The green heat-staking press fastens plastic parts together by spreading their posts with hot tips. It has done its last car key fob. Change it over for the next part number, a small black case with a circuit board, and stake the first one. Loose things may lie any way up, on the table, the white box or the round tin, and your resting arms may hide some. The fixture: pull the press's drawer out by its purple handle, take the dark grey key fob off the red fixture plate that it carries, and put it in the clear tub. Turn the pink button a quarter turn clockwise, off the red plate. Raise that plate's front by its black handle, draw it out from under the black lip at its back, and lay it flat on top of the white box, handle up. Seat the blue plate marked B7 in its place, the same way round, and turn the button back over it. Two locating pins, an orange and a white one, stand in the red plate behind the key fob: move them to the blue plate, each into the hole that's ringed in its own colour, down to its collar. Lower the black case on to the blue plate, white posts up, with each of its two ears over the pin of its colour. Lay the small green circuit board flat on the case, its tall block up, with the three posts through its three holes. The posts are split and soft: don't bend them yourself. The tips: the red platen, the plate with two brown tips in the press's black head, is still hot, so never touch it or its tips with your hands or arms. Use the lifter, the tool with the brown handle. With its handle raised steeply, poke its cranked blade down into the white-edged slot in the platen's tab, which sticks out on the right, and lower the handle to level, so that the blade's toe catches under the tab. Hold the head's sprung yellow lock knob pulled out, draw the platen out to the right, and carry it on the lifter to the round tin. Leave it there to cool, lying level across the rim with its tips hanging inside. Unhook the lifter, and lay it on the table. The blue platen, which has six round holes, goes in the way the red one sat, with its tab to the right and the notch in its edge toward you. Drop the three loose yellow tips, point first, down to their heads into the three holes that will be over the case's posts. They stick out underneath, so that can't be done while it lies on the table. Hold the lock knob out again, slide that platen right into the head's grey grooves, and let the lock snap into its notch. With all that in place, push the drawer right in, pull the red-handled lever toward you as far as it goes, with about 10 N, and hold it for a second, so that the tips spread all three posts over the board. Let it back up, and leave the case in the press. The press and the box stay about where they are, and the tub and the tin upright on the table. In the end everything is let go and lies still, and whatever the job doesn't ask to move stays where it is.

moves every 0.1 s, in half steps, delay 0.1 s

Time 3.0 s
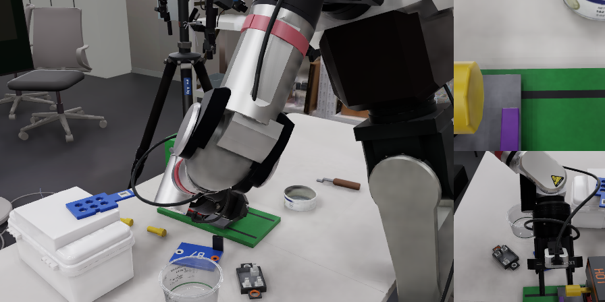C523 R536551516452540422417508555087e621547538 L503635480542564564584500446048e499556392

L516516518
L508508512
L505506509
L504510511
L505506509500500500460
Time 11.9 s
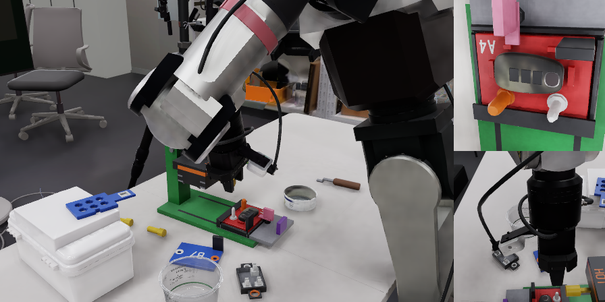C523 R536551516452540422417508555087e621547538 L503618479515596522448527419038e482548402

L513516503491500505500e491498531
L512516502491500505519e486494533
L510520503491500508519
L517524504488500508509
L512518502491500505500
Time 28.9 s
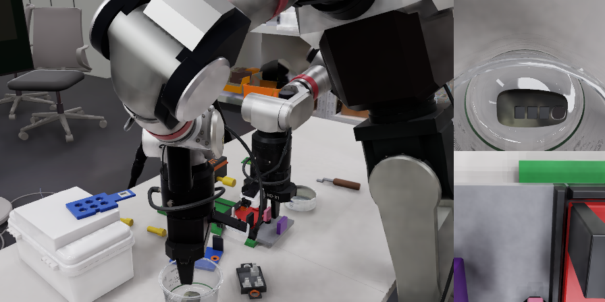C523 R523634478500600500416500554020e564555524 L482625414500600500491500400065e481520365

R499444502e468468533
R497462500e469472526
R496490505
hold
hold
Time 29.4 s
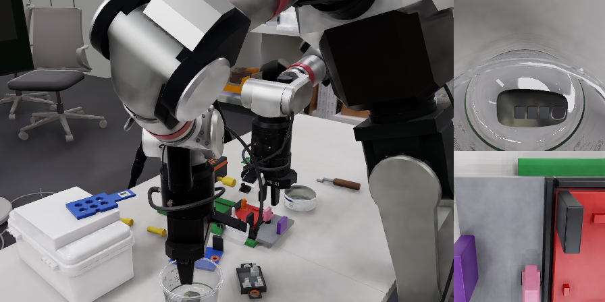C523 R523627478499600500416499554020e562552528 L482625414500600500491500400065e481520365

hold
R502500494496502499500e504502501
R503500474484506500500e518510499
R503498448471514505500e537520499
R501494432458524507500e557528497
R491484428450532511500e575532493
R481472438447540514500e590534490
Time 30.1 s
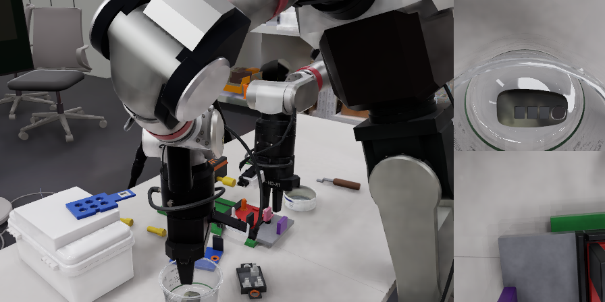C523 R522625465491595471426513566020e573556527 L482625414500600500491500400065e481520365

R470464458447548519500e602530485
R463458488448554523500e613524481
R462456525456560523500e620514476
R465458562464564525500e622504470
R479462593474564526500e622492467
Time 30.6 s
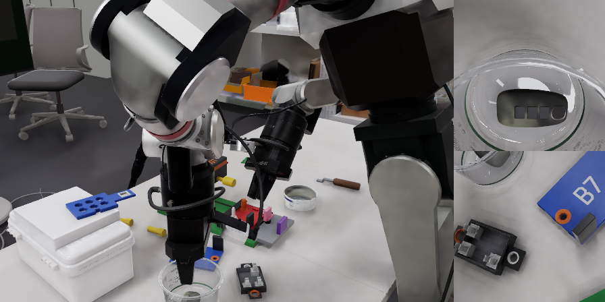C523 R512614465450570448460534585020e601560522 L482625414500600500491500400065e481520365

R497468616484562523500e616480468
R514472627492556522500e606472467
R528474628499550520500e595466468
R537476617503544515500e579464472
R539480595507534511500e563468476
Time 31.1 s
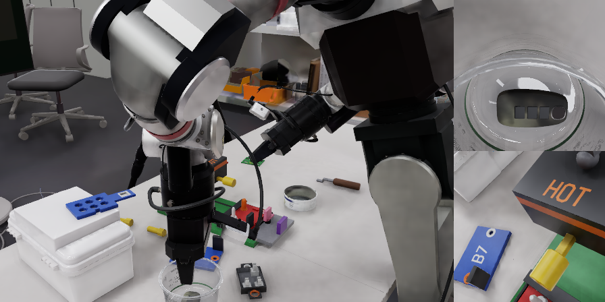C523 R515606497418553478498536593020e626555514 L482625414500600500491500400065e481520365

R533484570507524508500e545474482
R520488542503514505500e527484489
R509496515e509494495
R502498504
hold
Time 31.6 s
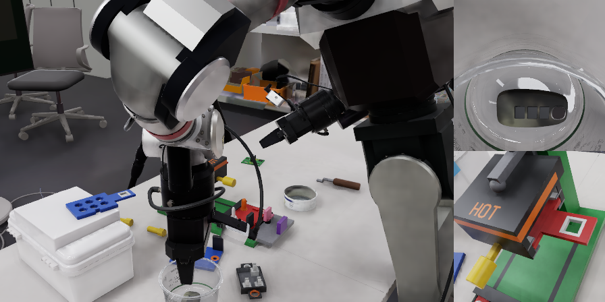C523 R520603507414550489507533594020e635550511 L482625414500600500491500400065e481520365

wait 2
R505504504e503498500
R520522516501506498500e511492493
R546546532505516494500e521486486
R570564541506520492500e529478483
R595574545508522491500e536472478
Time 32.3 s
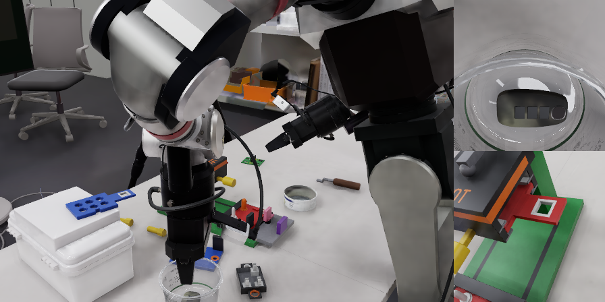C523 R528611512415552498516530594020e638547509 L482625414500600500491500400065e481520365

R621580551510526488500e540466473
R643576546513524487500e541460471
R661568540516524487500e541456471
R671554530517520485500e539454470
R671538520515516484500e535452472
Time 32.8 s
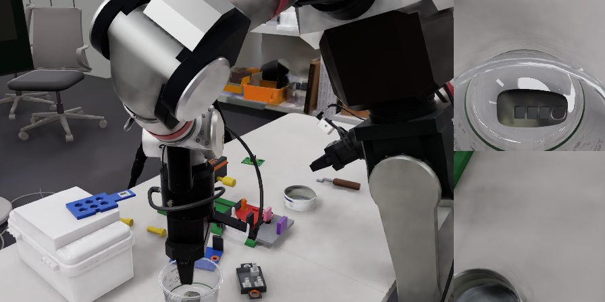C523 R565628524422559524540516590020e648538502 L482625414500600500491500400065e481520365

R663520511517512485500e530454475
R648508501514508488500e525458479
R625500498512506489500e519464482
R592494497508504491500e514472486
R554494497504502495500e509482492
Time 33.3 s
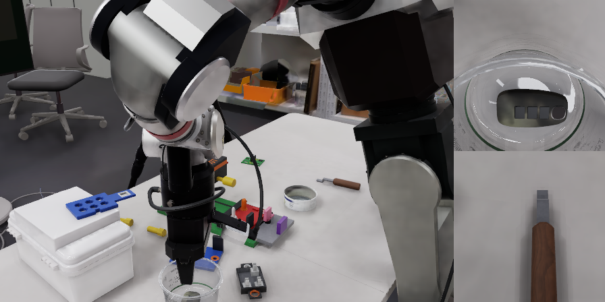C523 R600630525431562536547501588020e654528497 L482625414500600500491500400065e481520365

R522498498e504494498
R506500499
hold
hold
hold
R492508504501500498515
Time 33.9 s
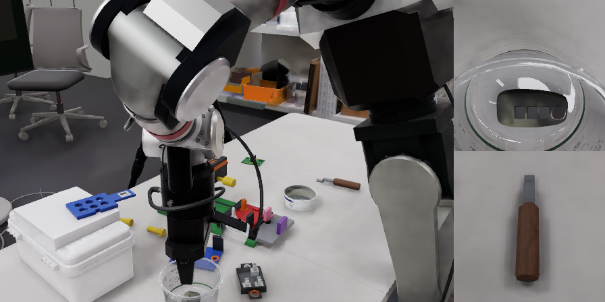C523 R602630525431562537547500588020e654527496 L482625414500600500491500400065e481520365

R484516507501500498515
R478518511500502500508
R478520511
R478520511
R478518511
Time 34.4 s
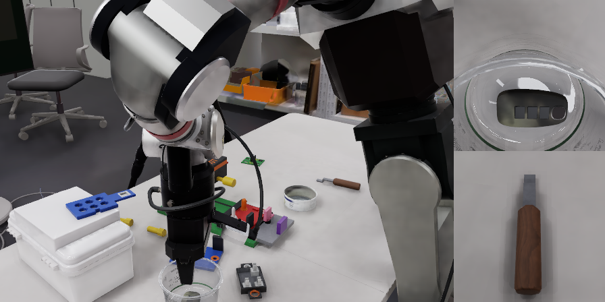C523 R598634527432563537548499588035e653531497 L482625414500600500491500400065e481520365

R480518509
R485512506
R485512506
R482518506
R477520510
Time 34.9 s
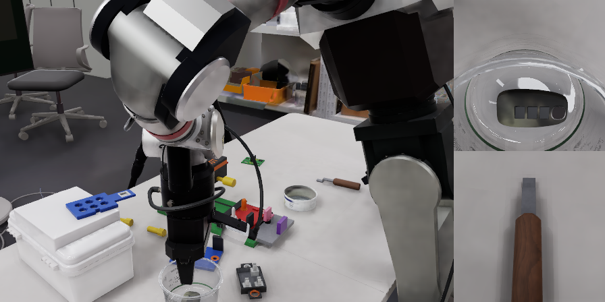C523 R594638529432563537548499588035e650535498 L482625414500600500491500400065e481520365

R477520510
R478518511
R480518509
R484514507
R486510504
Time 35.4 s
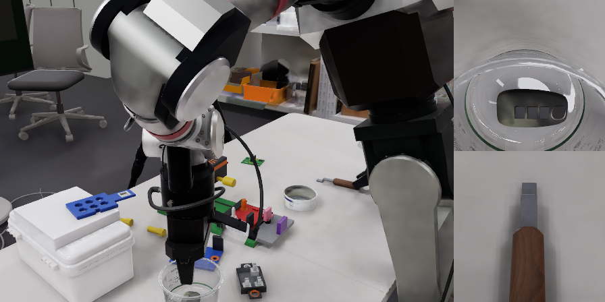C523 R589642532432563538547499588035e646540499 L482625414500600500491500400065e481520365

R489510504
R492508501499502502475
R496504499499502502475
R497500500500500500486
R497500500500500500491
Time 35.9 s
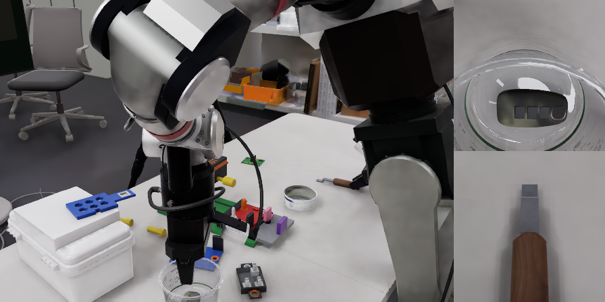C523 R588644532432563538548499588019e645541499 L482625414500600500491500400065e481520365

R497500500500500500491
R499500502500500500491
R499490502
R500478500
R503456500
R503438500
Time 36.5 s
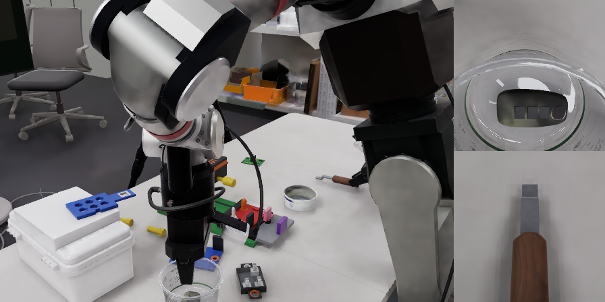C523 R587639532432563537548500588020e647539499 L482625414500600500491500400065e481520365

R503460500
R504488501
hold
hold
hold
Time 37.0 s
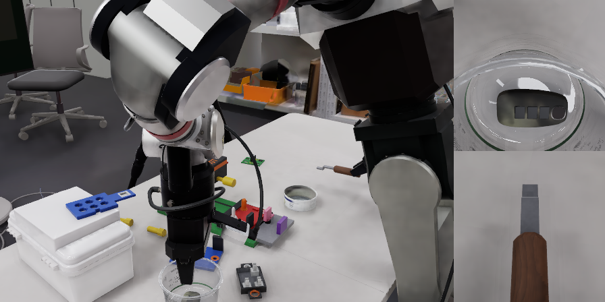C523 R587634532432563538548500588020e650535498 L482625414500600500491500400065e481520365

hold
R494502501e497502503
R477504507499496502490e494510513
R450506511496490502490e487518528
R427508518497486500490e482524545
R407506520494482501490e475530557
R390500522494476501490e467530566
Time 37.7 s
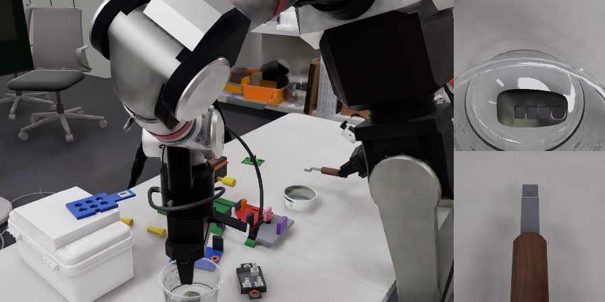C523 R574636535429564529540503592020e646538507 L482625414500600500491500400065e481520365

R378492520496472499490e460530575
R371484517495470496490e451526584
R371476514498466493490e443522587
R374466509501462493490e436512592
R381456507503458490490e429502594
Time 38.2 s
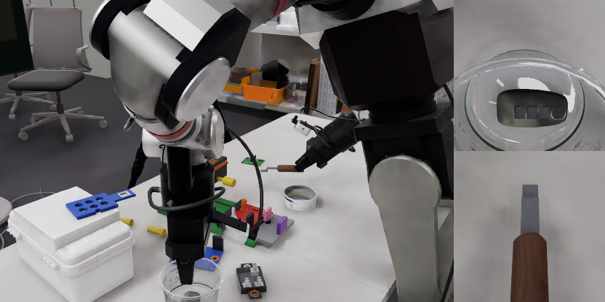C523 R542632539428569505511504599020e634543528 L482625414500600500491500400065e481520365

R394448504506458487490e426492592
R408438506510460485490e425480586
R427436508512460482490e426470582
R443432510513460480490e427460575
R457430515516462480490e433454567
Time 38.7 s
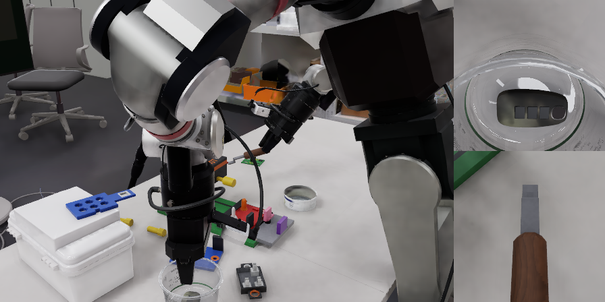C523 R521617541443581487474498597020e615538549 L482625414500600500491500400065e481520365

R472430519519466479490e439448556
R485430522519470479490e448446548
R494434523521474481490e455446540
R498440524519478482490e462450531
R504446524517482483490e470456525
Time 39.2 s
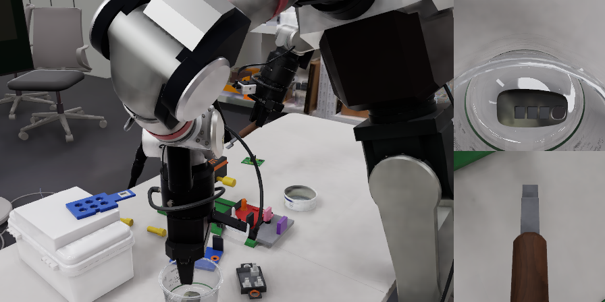C523 R518600546464593489449490585020e603525562 L482625414500600500491500400065e481520365

R505454522514486486490e478462518
R504466514510490490490e486472512
R504482508505494497490e494482508
R500494503e499492502
hold
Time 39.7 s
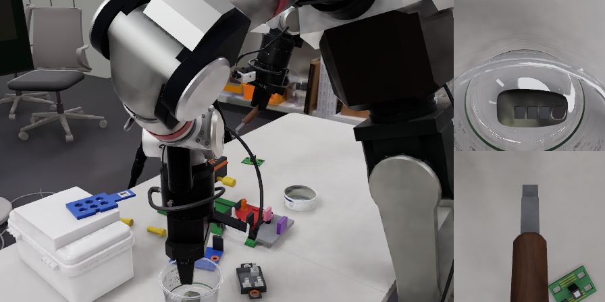C523 R520593550472596494442488580020e598519565 L482625414500600500491500400065e481520365

hold
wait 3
R491504492500496497490e486506499
R468512469499488492490e448522494
R445518440500476484490e403534486
R430516418502466478490e370530473
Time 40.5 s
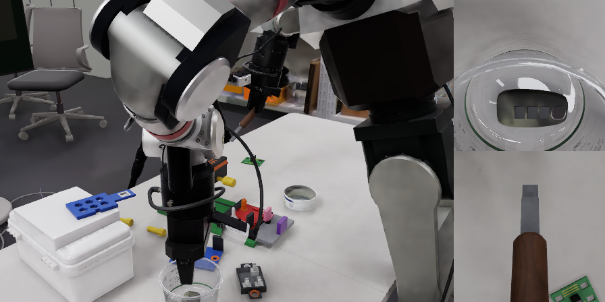C523 R514595543479597491433492574020e588521563 L482625414500600500491500400065e481520365

R431506416506462477490e361516462
R444496429511464480490e380502460
R467492455510476488490e424496470
R488496483505490494490e469496488
hold
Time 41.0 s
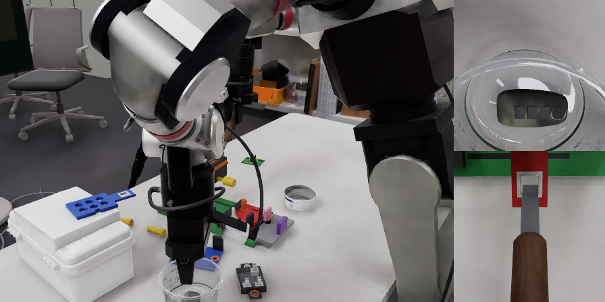C523 R502595528495600494416499554020e564524556 L482625414500600500491500400065e481520365

R502500504
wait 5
R500502500
R500506500
R498506499499500502490
R500508497e494474508
R500508497e491468511
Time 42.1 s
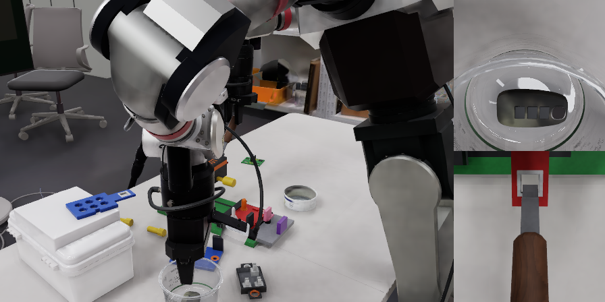C523 R502596528495600493416500555020e563524556 L482625414500600500491500400065e481520365

R497504503
R498506499499500502490
R500506497
R501508498e495484503
R498508499e493482505
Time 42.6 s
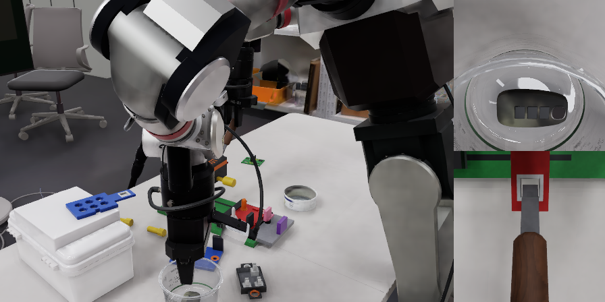C523 R502598527495600493416500554020e562520557 L482625414500600500491500400065e481520365

R499504502499500502490
R498506499
R501508498
R500508497
R500508497e494492501
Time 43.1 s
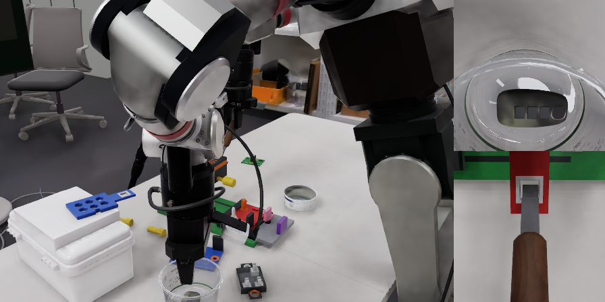C523 R502599528494600492416499555020e561519557 L482625414500600500491500400065e481520365

R500506497e494490501
R498504499499500502490
R498506499
R501508498497500500490
R500508497
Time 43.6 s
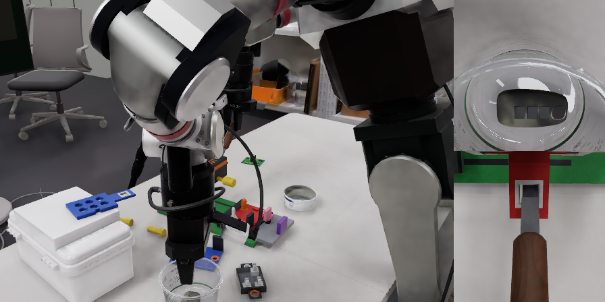C523 R501600527494599491416499554020e561518557 L482625414500600500491500400065e481520365

R500508497496500502490
R499506494
R501506498
R498506499499500502490
R500508497496500502490
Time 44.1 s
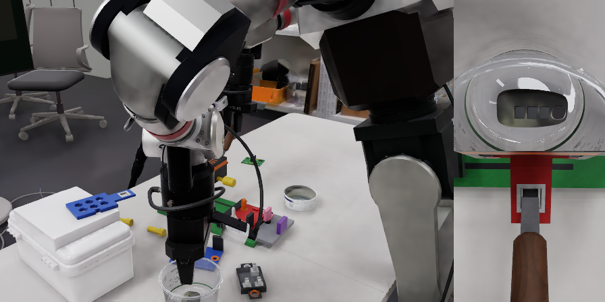C523 R501601527493599490416499554020e561519557 L482625414500600500491500400065e481520365

R500506497
hold
hold
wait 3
R503510505489500507490
R505520509480500515490
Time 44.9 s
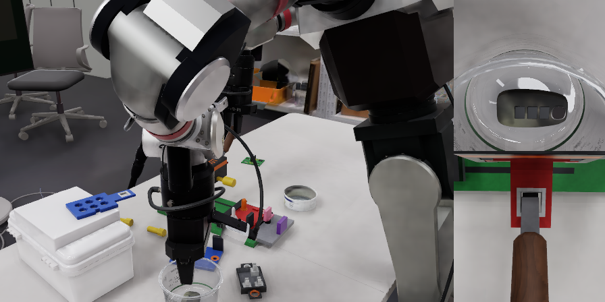C523 R501603527490598485415499553020e564520558 L482625414500600500491500400065e481520365

R510520513484504510490
R508518509481502511490
R505518509477500515490
R510516510485502509490
R507514508485502509490
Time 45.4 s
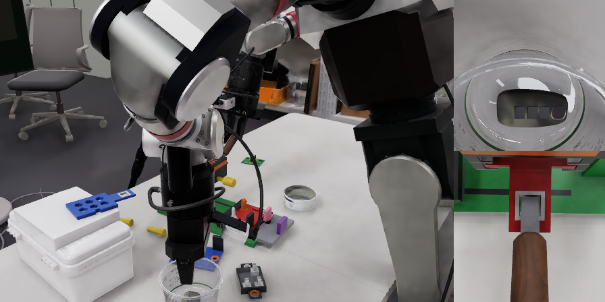C523 R503608529479593469416499554020e574524560 L482625414500600500491500400065e481520365

R502516507480500512490
R508518509482502509490
R506514505485502509490
R503514505484502510490
R503516505485502509490
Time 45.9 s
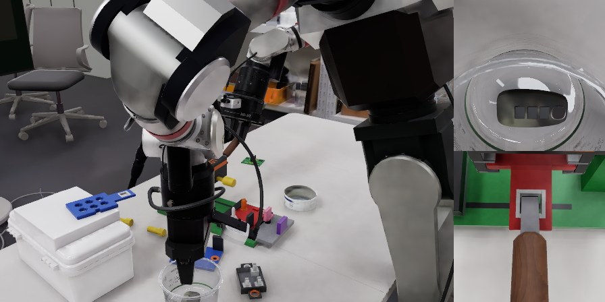C523 R504611531469584454416499554020e580529559 L482625414500600500491500400065e481520365

R503512503487502507490
R503510500488500506490
R503510500489500504490
R501510498491500505490
R501510498491500505490
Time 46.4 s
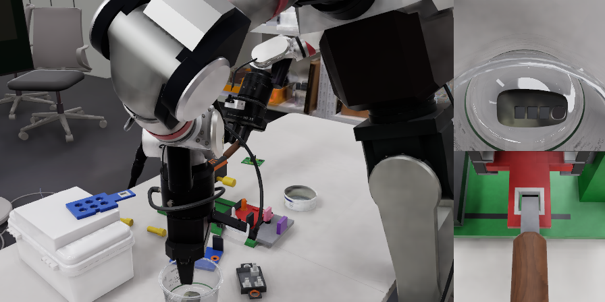C523 R504614532464576446416499554020e582534557 L482625414500600500491500400065e481520365

R503508497491500505490
R501506498492500504490
R503506500493500502490
R501504498493500502490
R503506497493500502490
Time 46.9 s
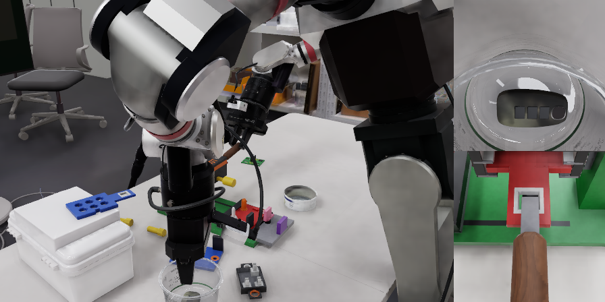C523 R505615533461571441416499555020e582537555 L482625414500600500491500400065e481520365

R500506497495500503490
R501506498495500503490
R501504498493500502490
R501506498493500502490
R501506498495500503490
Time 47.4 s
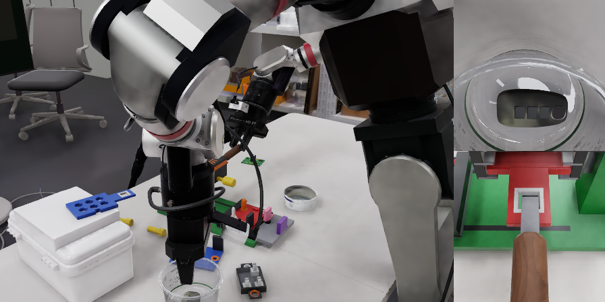C523 R505617533459567438416499555020e581540552 L482625414500600500491500400065e481520365

R503506497495500503490
R501506498495500503490
R501506498493500502490
R501504498
hold
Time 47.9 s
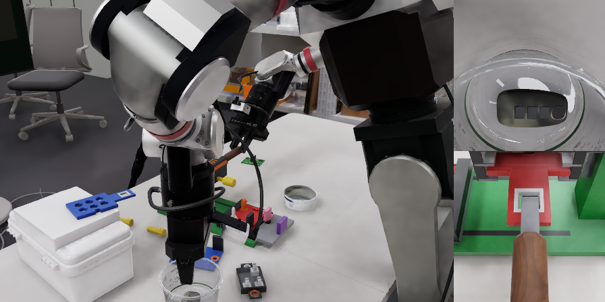C523 R505618533457563435417500555020e580542551 L482625414500600500491500400065e481520365

hold
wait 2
L504500534508504499500e499512507
L517494616525516497500e496542527
L535476705544530497500e493570553
L552450745554538497500e489580574
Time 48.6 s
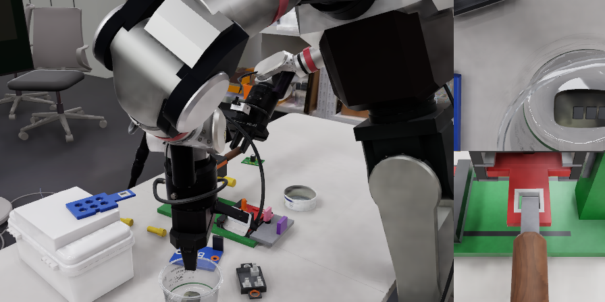C523 R505618533457563435417500555020e580542550 L485623436503599517479517404065e481526370

L555436722550536499500e490566576
L540448645533524501500e493542556
L518476558514510501500e497516523
L502496510
hold
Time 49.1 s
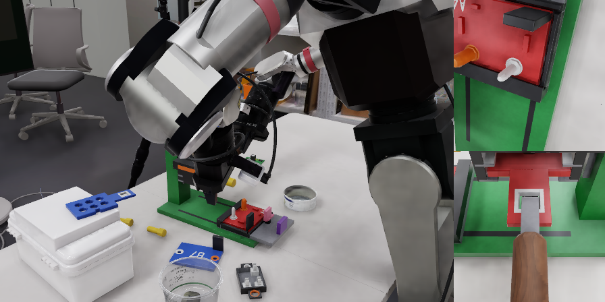C523 R505618533457563435416500555020e579542550 L493613468508591540463540416065e479538383

hold
hold
L511506537507506501500e500516523
L538512603523520500500e500538564
L547508617527524501500e499540574
L525504558513512503500e500518538
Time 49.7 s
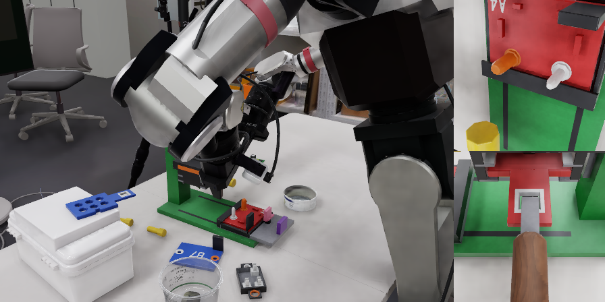C523 R505618533457563435416500555020e579542550 L499615484512586550454549426065e479541388

L504502511
hold
hold
hold
L499508504500500500471
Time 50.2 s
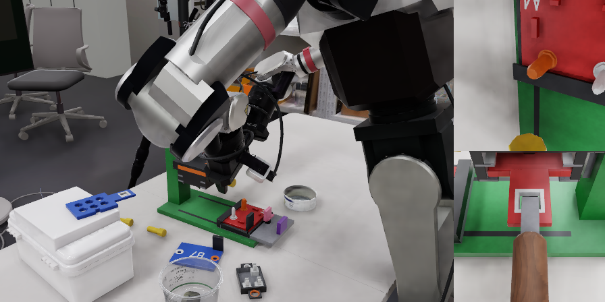C523 R505618533457563435416500555020e579542550 L500615485512585551453550427065e479543393

L500514510500500500471
L503514513500500500485
L501512511
L500512510
L500510510
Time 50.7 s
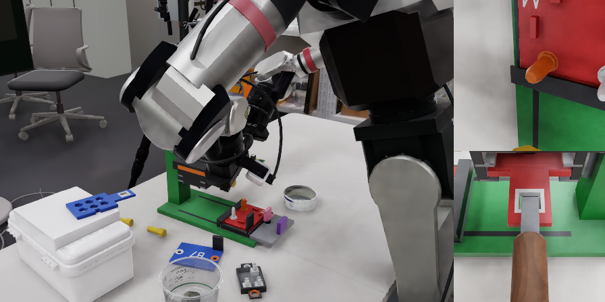C523 R505618533457563435416500555020e579542550 L500619487512586550453549427036e480545395

L501508508
L502508507
L503506505
L503504505
L501506506
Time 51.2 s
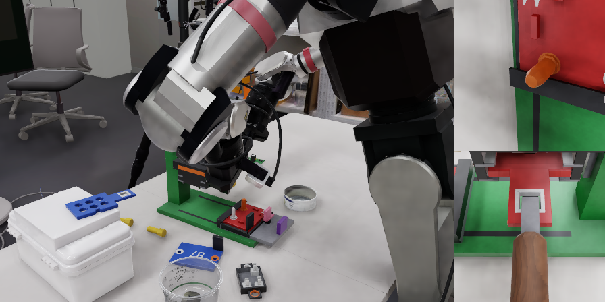C523 R505618533457563435416500555020e579542550 L500621489512586550453549427036e481546397

L501506506
L502506504
L502502504501500498472
L502500501501500498472
L502500501500500500486
